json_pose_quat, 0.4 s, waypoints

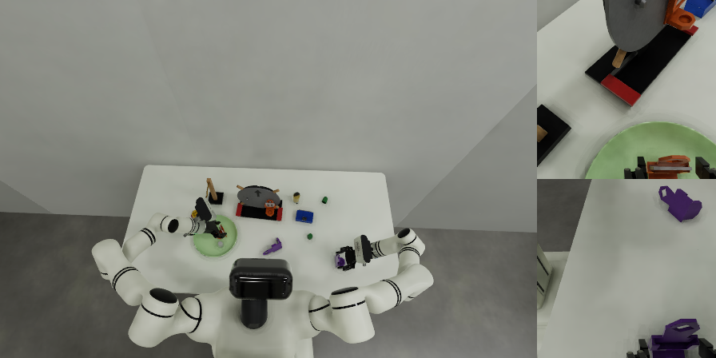R 243 -333 39, 1 58 -82, 100 -1 1, 56. L 378 170 69, 25 -43 -87, -86 -50 1, 54. Camera -86 -41 1330, 49 0 -87, -2 -100 -1
{"right": {"position": [0.243, -0.333, 0.039], "rotation": [0.210, -0.678, -0.671, -0.217], "gripper": 0.056}, "left": {"position": [0.378, 0.170, 0.069], "rotation": [0.131, 0.838, -0.481, 0.223], "gripper": 0.054}}

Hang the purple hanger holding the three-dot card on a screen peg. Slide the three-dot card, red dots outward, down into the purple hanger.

{"right": {"rotation": [0.212, -0.675, -0.672, -0.219], "gripper": 0.000}, "left": {"rotation": [0.131, 0.838, -0.480, 0.224], "gripper": 0.000}}
